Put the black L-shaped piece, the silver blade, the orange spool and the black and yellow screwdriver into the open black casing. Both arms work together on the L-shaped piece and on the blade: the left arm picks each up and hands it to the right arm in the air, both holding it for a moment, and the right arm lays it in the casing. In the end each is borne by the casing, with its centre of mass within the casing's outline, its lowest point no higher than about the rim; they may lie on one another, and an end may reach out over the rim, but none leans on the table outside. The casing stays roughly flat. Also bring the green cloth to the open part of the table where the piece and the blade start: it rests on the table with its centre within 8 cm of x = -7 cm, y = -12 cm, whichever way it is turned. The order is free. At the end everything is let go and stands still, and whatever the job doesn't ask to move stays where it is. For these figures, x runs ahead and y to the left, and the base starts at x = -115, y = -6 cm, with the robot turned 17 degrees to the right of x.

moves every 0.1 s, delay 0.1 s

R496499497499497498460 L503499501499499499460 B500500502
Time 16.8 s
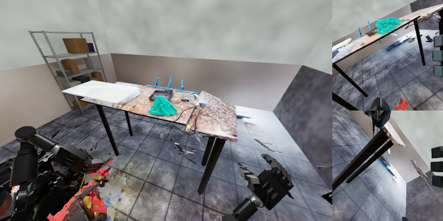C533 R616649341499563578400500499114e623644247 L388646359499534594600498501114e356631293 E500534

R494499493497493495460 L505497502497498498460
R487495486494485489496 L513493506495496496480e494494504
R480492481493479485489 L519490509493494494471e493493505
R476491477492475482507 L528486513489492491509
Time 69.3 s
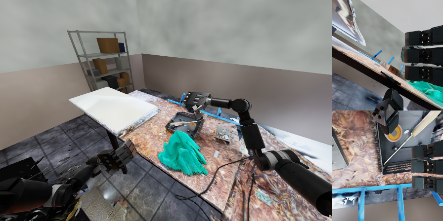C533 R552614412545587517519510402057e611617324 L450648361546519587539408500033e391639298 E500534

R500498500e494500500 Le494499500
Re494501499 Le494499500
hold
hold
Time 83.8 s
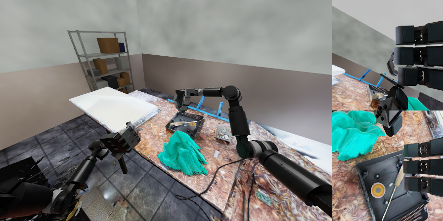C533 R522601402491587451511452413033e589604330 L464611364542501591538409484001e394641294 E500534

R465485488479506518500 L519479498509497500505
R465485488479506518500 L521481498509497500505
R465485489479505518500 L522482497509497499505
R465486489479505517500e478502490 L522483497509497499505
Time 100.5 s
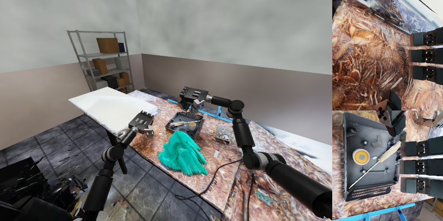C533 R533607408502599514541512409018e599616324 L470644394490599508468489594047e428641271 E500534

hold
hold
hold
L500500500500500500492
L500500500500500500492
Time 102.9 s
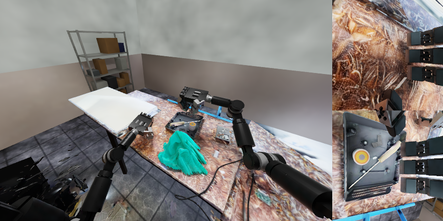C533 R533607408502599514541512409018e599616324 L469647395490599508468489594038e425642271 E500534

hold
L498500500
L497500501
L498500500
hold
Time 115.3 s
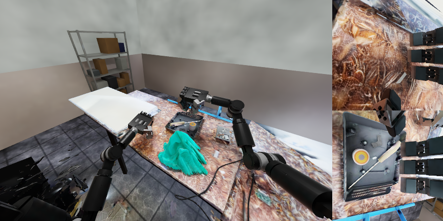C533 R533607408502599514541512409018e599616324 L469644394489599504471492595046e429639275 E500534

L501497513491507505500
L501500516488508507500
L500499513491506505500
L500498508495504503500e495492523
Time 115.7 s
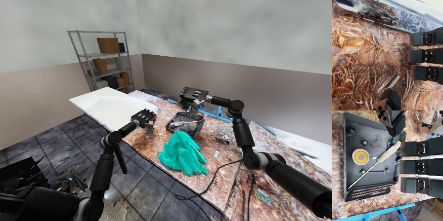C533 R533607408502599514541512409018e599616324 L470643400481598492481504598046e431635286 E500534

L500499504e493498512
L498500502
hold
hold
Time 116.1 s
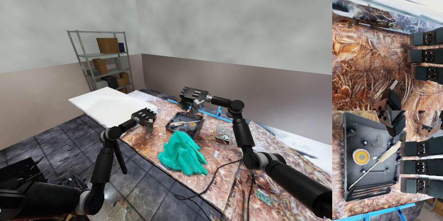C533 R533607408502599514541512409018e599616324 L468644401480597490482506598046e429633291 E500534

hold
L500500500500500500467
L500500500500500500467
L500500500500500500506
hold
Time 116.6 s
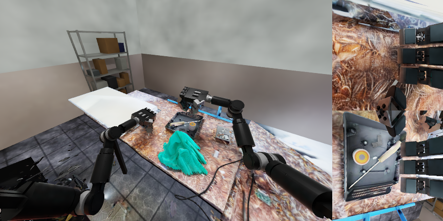C533 R533607408502599514541512409018e599616324 L468644401480597490482506598012e429633291 E500534

hold
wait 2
L501505500
L502509500
L502511499
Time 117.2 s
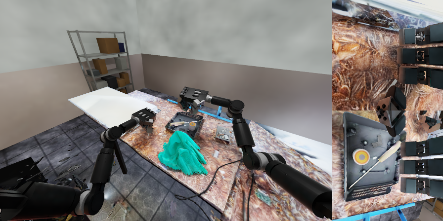C533 R533607408502599514541512409018e599616324 L469644401480598490482506598013e429634291 E500534

L501511499
L500506499
L500502499
hold
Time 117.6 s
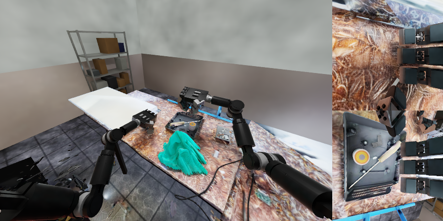C533 R533607408502599514541512409018e599616324 L470647401480597490482506598013e428635290 E500534

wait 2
L500503500
L500505500
L500506500
L500506500
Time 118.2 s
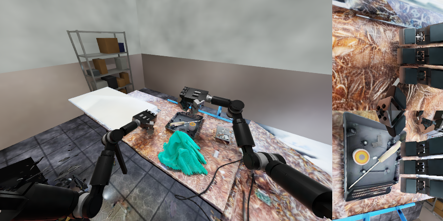C533 R533607408502599514541512409018e599616324 L470649401480598490482506598013e428635289 E500534

L500506500
L500506500
L500504500
L499502500
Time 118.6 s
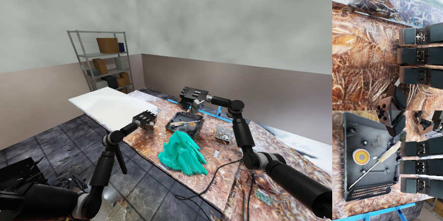C533 R533607408502599514541512409018e599616324 L470650401481598491482506598012e427636289 E500534

L499502500
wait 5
L499502495499503500500
L498502491498506499500
L496503487497509499500
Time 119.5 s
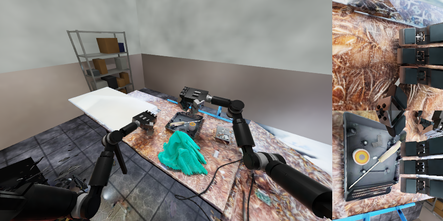C533 R533607408502599514541512409018e599616324 L470650399482598491486507599012e424636290 E500534

L496503485496510500500
L496503485497511501500
L496503484498512500500
L496502484499512500500
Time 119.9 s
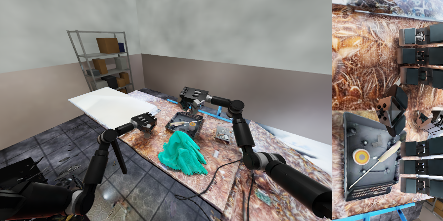C533 R533607408502599514541512409018e599616324 L468650393480598490502511599012e415638293 E500534

L496502484499512500500
L496502484499512500500
L495502484499511501500
L496501485500511501500
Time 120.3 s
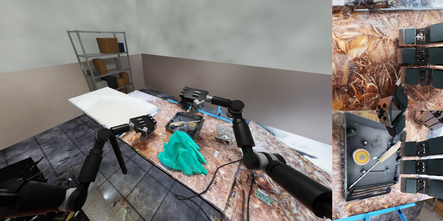C533 R533607408502599514541512409018e599616324 L467650387479597493518511598012e407639295 E500534

L496502485500512501500
L496502484499512500500
L496502484499512500500e491500503
L496502484500512500500e493500503
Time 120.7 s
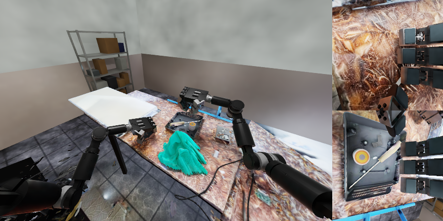C533 R533607408502599514541512409018e599616324 L466650381477597497535511593012e401639297 E500534

L496502484500511500500
L496501484500511500500
L496502484500512501500
L496502486499510501500
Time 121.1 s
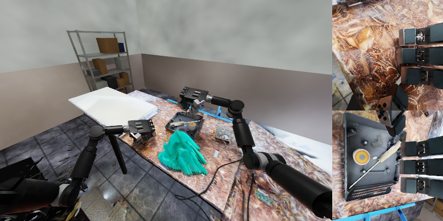C533 R533607408502599514541512409018e599616324 L465651374477597501550510586012e398638299 E500534

L497501489499507500500
L498501495500504500500
L499502498
L499502499
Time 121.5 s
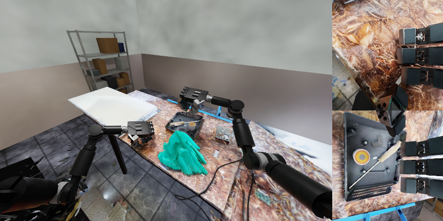C533 R533607408502599514541512409018e599616324 L464651372477597502555511583012e396637300 E500534

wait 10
L498502497500501501500
L496502495500503501500
L495502493500504500500
L495502492500504500500
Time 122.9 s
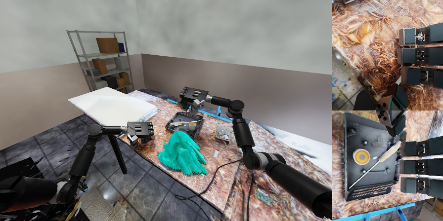C533 R533607408502599514541512409018e599616324 L463651370477597503558511581012e395637300 E500534

L495502492500504501500
L494502491500504501500
L494502491500504500500
L494502492499505500500
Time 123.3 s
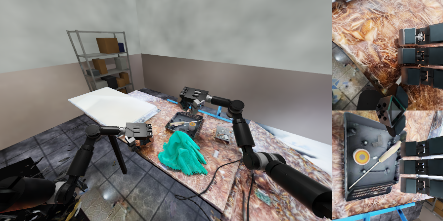C533 R533607408502599514541512409018e599616324 L461651367478597505562510577012e393637300 E500534

L495502493499504501500
L496502493500503501500
L497502496
L498502498
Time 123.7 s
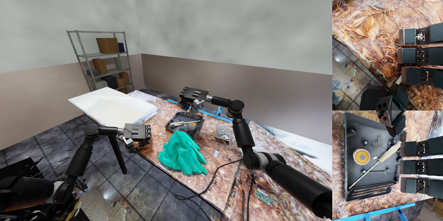C533 R533607408502599514541512409018e599616324 L460651365477597505566511575012e392637300 E500534

hold
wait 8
L500499500
L500496500
L499494500
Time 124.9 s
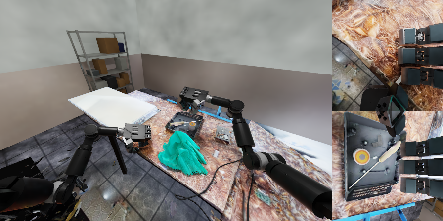C533 R533607408502599514541512409018e599616324 L459650364477597505566512574013e391637301 E500534

L499494500
L499491500500500499500
L500487500500500498500
L499489501502497491500
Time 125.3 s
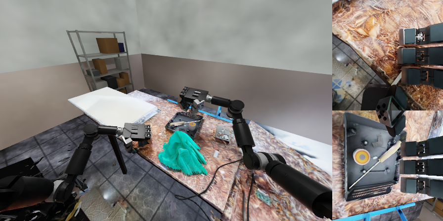C533 R533607408502599514541512409018e599616324 L459648363477597504566512574013e391638299 E500534

L497493502503494484500
L496497500502493480500
L497497499502492480500
L497497499501492480500
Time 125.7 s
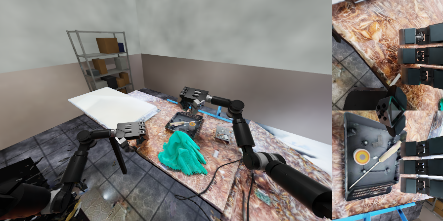C533 R533607408502599514541512409018e599616324 L458645365502600509559492580013e393642291 E500534

L496497500501493480500
L497497500501494484500
L498498499501496488500
L499499500500498494500
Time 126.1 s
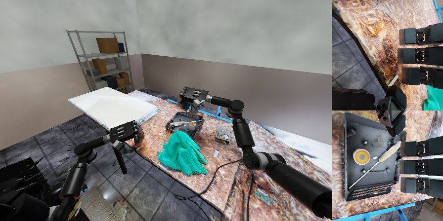C533 R533607408502599514541512409018e599616324 L456643365524596513548477584013e397646282 E500534

L500500500
hold
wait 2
L504501503
L507502507
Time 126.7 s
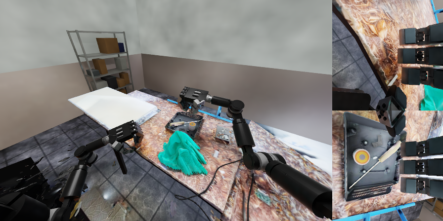C533 R533607408502599514541512409018e599616324 L457644365526596512548477585013e399646282 E500534

L509503509
L510503510
L507506506
L503509503
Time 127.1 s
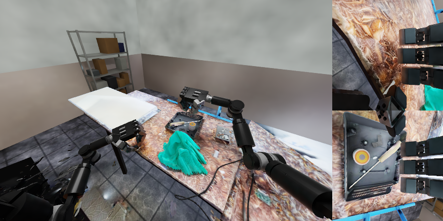C533 R533607408502599514541512409018e599616324 L460645369526596512547476585013e400645284 E500534

L501509501
L500507500
L500505500
L500505500
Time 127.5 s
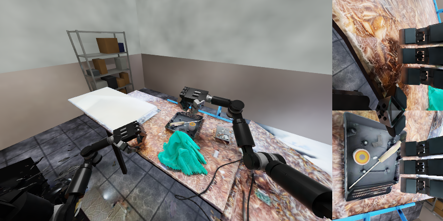C533 R533607408502599514541512409018e599616324 L460648370526596512547476585013e401645284 E500534

L498503498
L497501496
L496501494
L496501494
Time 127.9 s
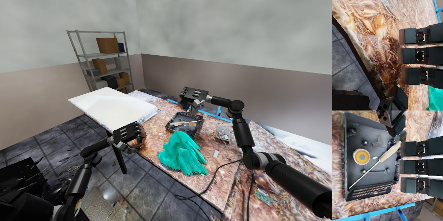C533 R533607408502599514541512409018e599616324 L460648368526596512548476585012e401646283 E500534

L498502497
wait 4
L499498500
L500496500
L500494500
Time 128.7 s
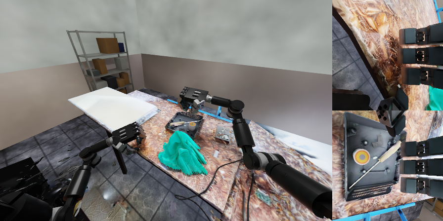C533 R533607408502599514541512409018e599616324 L460648367526596512548476585013e400646282 E500534

L500493500
L497492497
L494491495500499500500
L493494493500498500500
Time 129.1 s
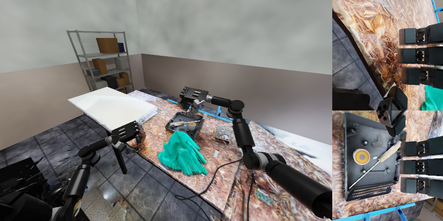C533 R533607408502599514541512409018e599616324 L459644366526596512548476585013e400646281 E500534

L493498492500498500500
L496500495
hold
hold
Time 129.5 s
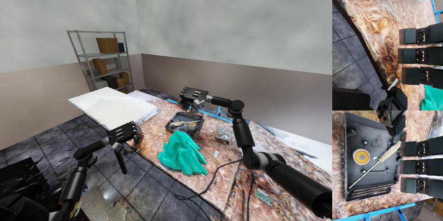C533 R533607408502599514541512409018e599616324 L457644364525596513546477586013e399647279 E500534

hold
L500500500500499500529
L500500500500500500529
L500501500500500500509
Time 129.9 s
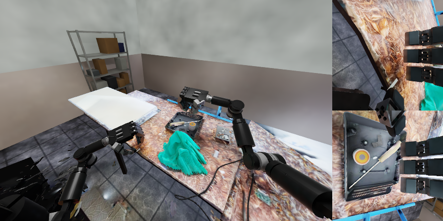C533 R533607408502599514541512409018e599616324 L457643364526596513546476586042e399647278 E500534

hold
hold
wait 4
L500502499
L501505498500501499500
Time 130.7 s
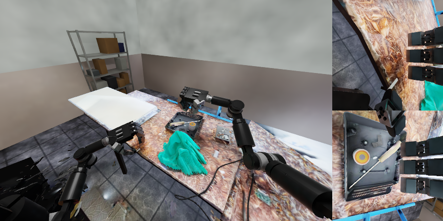C533 R533607408502599514541512409018e599616324 L457644364526596513546476586041e399647278 E500534

L501506498
L501505498500502500500
L500503499
hold
